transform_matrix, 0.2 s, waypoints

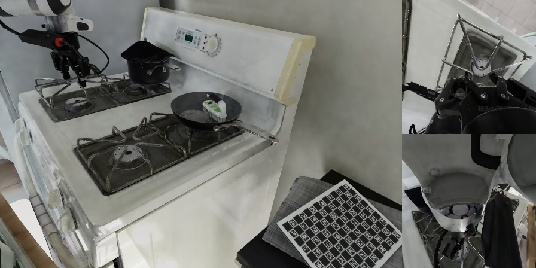R 429 383 78, 0 1 -100, -23 97 1, 66. Camera 62 -462 403, 66 53 -53, 64 -77 4
matrix: -0.972 -0.234 0.003 0.429 -0.234 0.972 0.008 0.383 -0.004 0.007 -1.000 0.078; gripper: 0.066

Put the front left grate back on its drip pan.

matrix: -0.976 -0.218 -0.005 0.435 -0.218 0.976 0.008 0.404 0.003 0.009 -1.000 0.062; gripper: 0.050
